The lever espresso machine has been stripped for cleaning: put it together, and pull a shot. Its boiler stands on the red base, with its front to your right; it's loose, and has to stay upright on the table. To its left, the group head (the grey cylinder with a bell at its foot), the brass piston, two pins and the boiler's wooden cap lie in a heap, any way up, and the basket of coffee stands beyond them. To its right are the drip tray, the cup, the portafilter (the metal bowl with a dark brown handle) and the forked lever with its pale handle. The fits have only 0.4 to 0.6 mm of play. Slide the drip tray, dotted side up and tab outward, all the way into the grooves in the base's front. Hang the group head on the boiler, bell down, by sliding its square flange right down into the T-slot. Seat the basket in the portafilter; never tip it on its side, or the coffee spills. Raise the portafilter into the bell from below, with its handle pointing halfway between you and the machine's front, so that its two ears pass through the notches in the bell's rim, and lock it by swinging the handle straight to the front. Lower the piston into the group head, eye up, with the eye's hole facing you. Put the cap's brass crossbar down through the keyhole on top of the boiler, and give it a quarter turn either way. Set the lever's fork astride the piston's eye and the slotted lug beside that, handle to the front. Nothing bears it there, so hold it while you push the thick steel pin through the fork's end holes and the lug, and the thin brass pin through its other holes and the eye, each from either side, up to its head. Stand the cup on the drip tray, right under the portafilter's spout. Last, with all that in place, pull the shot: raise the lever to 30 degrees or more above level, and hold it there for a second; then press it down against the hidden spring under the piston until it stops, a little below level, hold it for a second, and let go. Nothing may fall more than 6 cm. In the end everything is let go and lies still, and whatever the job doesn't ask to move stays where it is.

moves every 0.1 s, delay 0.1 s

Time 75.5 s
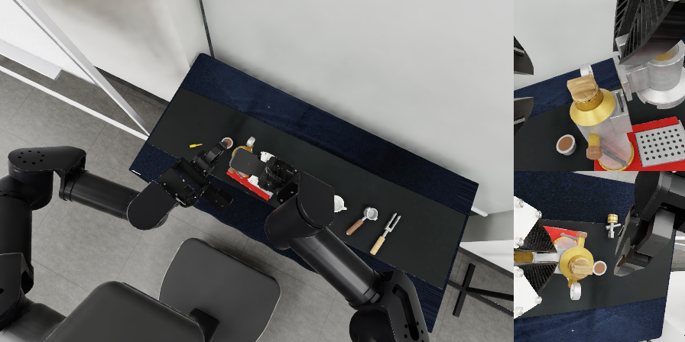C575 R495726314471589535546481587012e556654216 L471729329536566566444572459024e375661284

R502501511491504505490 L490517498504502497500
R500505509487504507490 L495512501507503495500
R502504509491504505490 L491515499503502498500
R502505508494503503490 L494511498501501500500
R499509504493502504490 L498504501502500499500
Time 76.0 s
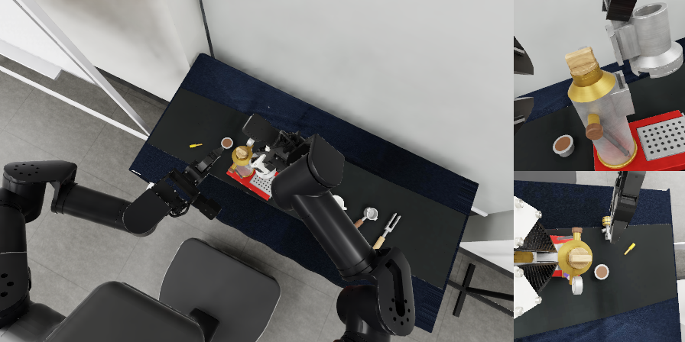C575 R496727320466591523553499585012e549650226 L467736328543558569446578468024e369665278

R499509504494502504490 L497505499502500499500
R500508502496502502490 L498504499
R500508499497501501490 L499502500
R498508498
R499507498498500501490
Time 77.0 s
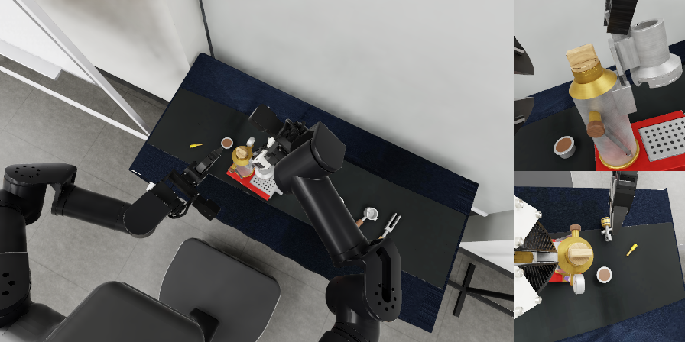C575 R496733323463591517556507582012e544650230 L467737328544556570447579470024e368666277

R498503497
R498502497
R499502497
R499501498
hold
hold
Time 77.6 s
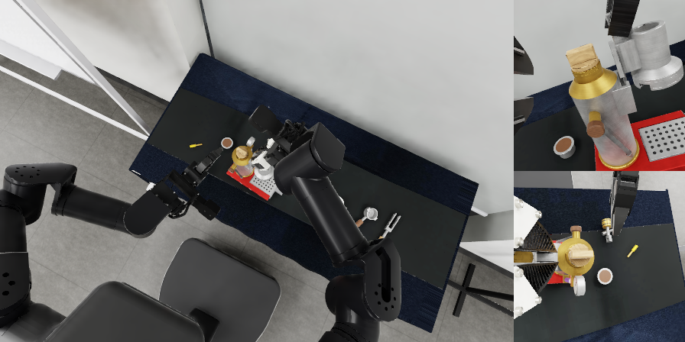C575 R496733322463591517556508583012e544650230 L467737328544556570447579470024e368666277

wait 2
R500502499
R500503499
R500505500
R501505500500499501490
R501505501
R502504501
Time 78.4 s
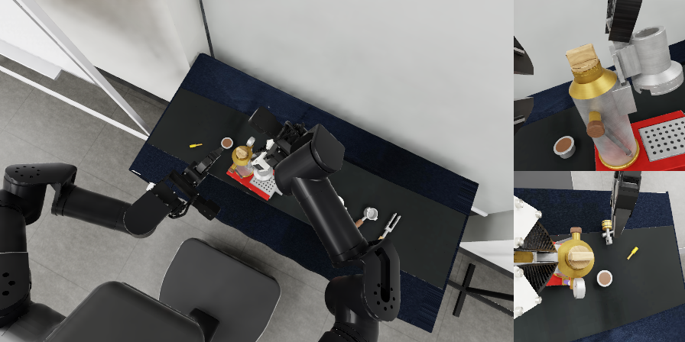C575 R495735322461591516555509583012e544651230 L467737328544556570447579470024e368666277

R501503501
R500503501
R500503500502500499490
R501503499504500499490
R500501498505500500490
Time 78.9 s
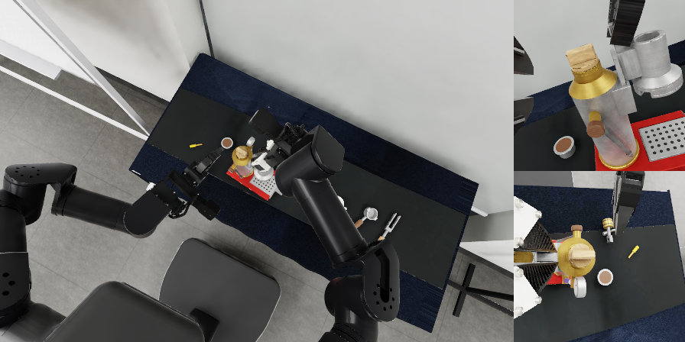C575 R495736322462591518555507583012e545652229 L467737328544556570447579470024e368666277

R500501497505501500490
R500502497504501500490
R500502497504500500490
R500504498
R500506498
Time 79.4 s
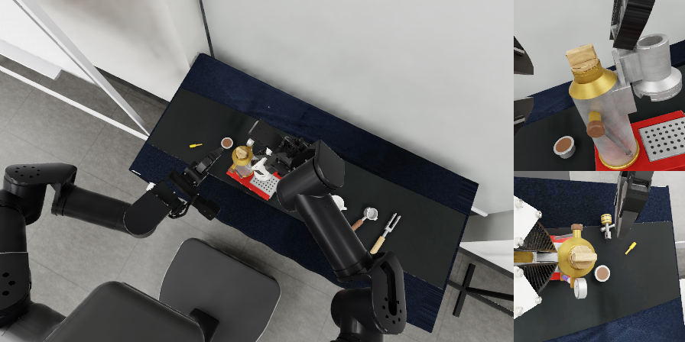C575 R495737321462589525555500584012e548656223 L467737328544556570447579470024e368666277

R500505499
R500506499
R500508499
R500507499
R500507499
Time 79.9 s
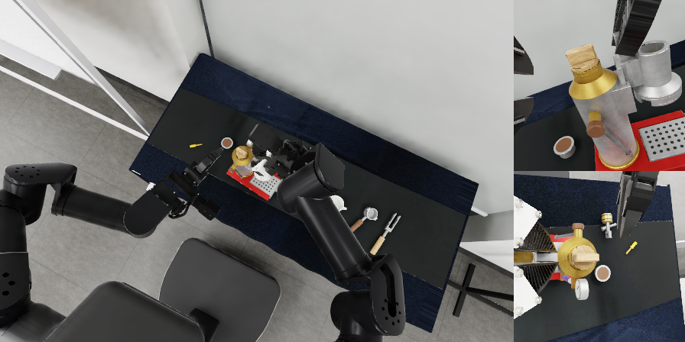C575 R495740321462589525555500584012e548657222 L467737328544556570447579470024e368666277

R500508499
R500507499
R500507499
R500509499
R500508499
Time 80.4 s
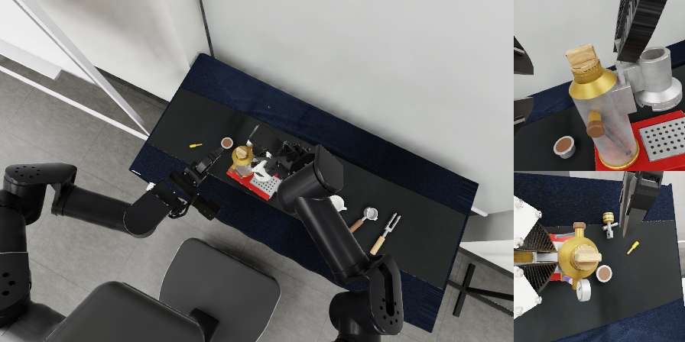C575 R495742321462589525555500584012e548658222 L467737328544556570447579470024e368666277

R500507499
R500508499
R500507499
R500507499
R500508499
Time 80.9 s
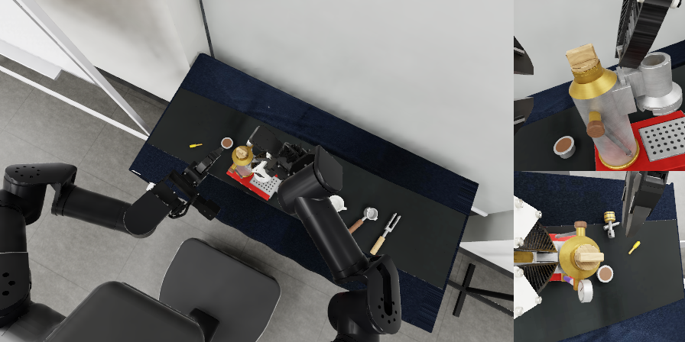C575 R495744321462589525555500584012e547659222 L467737328544556570447579470024e368666277

R500507498
R500505499
R500504499
R500503499
R500503499
R500503499
R500502499
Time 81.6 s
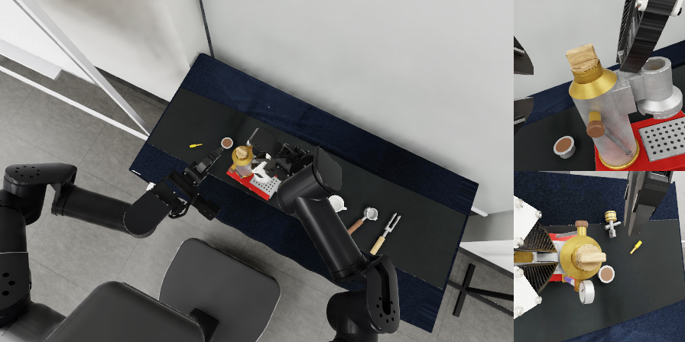C575 R495746321462589525555500584012e547660222 L467737328544556570447579470024e368666277

hold
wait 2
R500501499500500500521 L500501501499499499536
R500501499500500500521 L500503502498498498536
R500501499500500500519 L499507503495496496528
R501499501500500500510 L499510504493494494512
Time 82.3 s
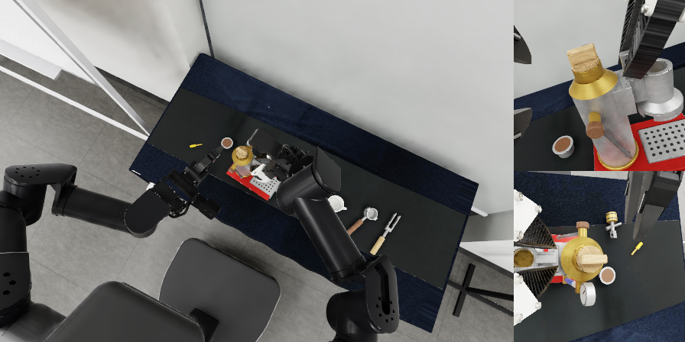C575 R495747320462589525555500584026e547660222 L467738329544557570449580467052e368667276

R501498501 L499512507492491492500
R502497501 L499515509490490491500
R503492499 L498516510489489490500
R505489498 L497516511489488490500
R507483497 L498517510489488490500
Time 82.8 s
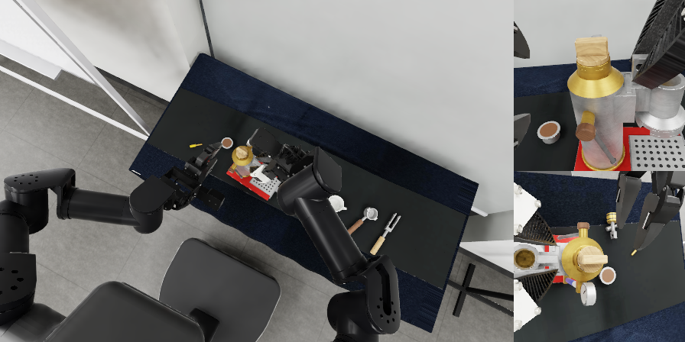C575 R496745320462589524555500584032e548659221 L466745332542561567469579447059e369672272

R509478496 L498517510489488489500
R513476494501503501500 L497516511489487489500
R517476492501505501500 L497517511489487490500
R522480489502509501500 L498517511489488490500
R524484487502511502500 L497517511489488489500
